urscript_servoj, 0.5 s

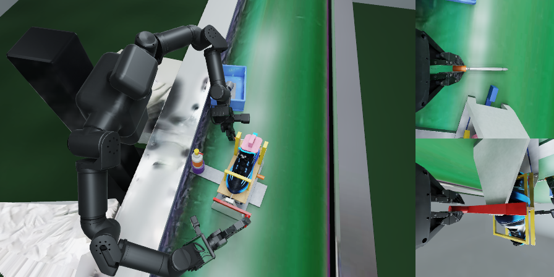R joints -17 -51 30 -67 55 -39 -33, 530 -250 174, 72 69 0, -1 0 100, 20. L joints 107 125 67 -109 126 8 53, 399 225 0, 30 4 -95, 9 -100 -1, 18. Camera 441 -513 1197, -13 50 -86, 97 24 -1
servoj([-0.2887, -0.8826, 0.5191, -1.1751, 0.9594, -0.6757, -0.5731]) # right
rq_move(208) # right
servoj([1.8610, 2.1815, 1.1706, -1.8943, 2.1967, 0.1369, 0.9322]) # left
rq_move(213) # left

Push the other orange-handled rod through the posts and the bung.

rq_move(255) # right
servoj([1.7106, 1.8607, 1.2373, -2.1968, 2.3083, 0.2953, 0.8127]) # left
rq_move(255) # left
